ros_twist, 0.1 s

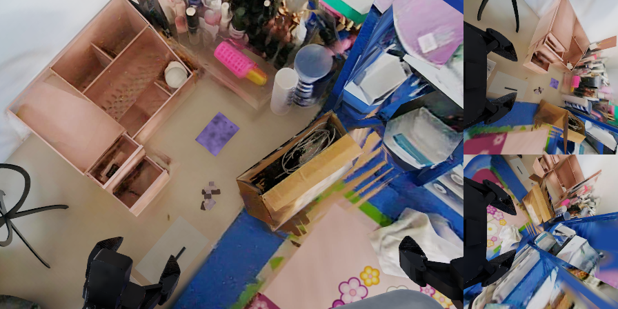R 265 -231 238, 56 7 -83, 16 -99 2, 92. L 261 202 74, 66 -23 -72, -34 -94 -1, 84. Camera 167 61 1023, 26 0 -97, -1 -100 0

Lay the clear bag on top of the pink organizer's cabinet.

right_twist: {linear: {x: 0.000, y: 0.000, z: 0.000}, angular: {x: 0.00, y: 0.00, z: 0.00}}
right_gripper: {position: 0.092}
left_twist: {linear: {x: -0.028, y: -0.067, z: -0.089}, angular: {x: 0.26, y: 0.60, z: -0.67}}
left_gripper: {position: 0.085}
